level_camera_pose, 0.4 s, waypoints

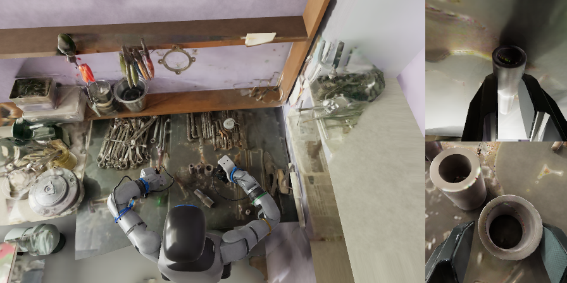R 69 1089 463, -48 72 50, 72 0 70, 54. L -280 1106 362, -27 95 -13, 40 0 -91, 16. Camera 1119, 2 87 49, 100 -2 0
R517772366452572550572500570054 L430776340473595487540500409016

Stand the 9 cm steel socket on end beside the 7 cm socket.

R520766364452572550572501569054 L449761352514599506542499409002
